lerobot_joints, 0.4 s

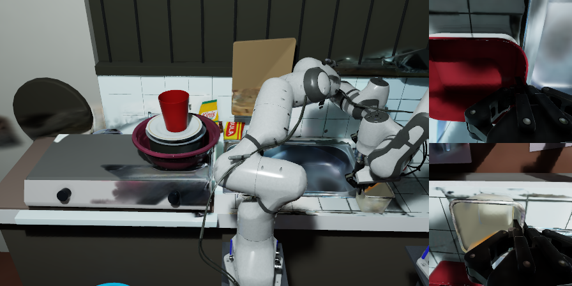R joints 6 -18 42 -170 1 160 44, 265 -99 183, 17 -10 -98, -1 99 -11, 6. L joints -16 52 -35 -82 42 131 -66, 568 -201 168, 16 -7 -99, -1 100 -7, 3. Camera -837 401 1057, 85 3 -53, 3 -100 0
{"right_j1.pos": 6.4, "right_j2.pos": -17.5, "right_j3.pos": 41.8, "right_j4.pos": -170.5, "right_j5.pos": 0.9, "right_j6.pos": 159.7, "right_j7.pos": 44.3, "right_grip.pos": 7, "left_j1.pos": -15.7, "left_j2.pos": 52.4, "left_j3.pos": -35.4, "left_j4.pos": -82.1, "left_j5.pos": 41.5, "left_j6.pos": 131.4, "left_j7.pos": -66.4, "left_grip.pos": 4}

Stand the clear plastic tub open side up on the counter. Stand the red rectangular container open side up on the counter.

{"right_j1.pos": 5.6, "right_j2.pos": -17.4, "right_j3.pos": 42.4, "right_j4.pos": -170.8, "right_j5.pos": 0.0, "right_j6.pos": 160.3, "right_j7.pos": 45.2, "right_grip.pos": 0, "left_j1.pos": -16.8, "left_j2.pos": 53.5, "left_j3.pos": -34.4, "left_j4.pos": -80.8, "left_j5.pos": 42.5, "left_j6.pos": 131.4, "left_j7.pos": -66.6, "left_grip.pos": 0}
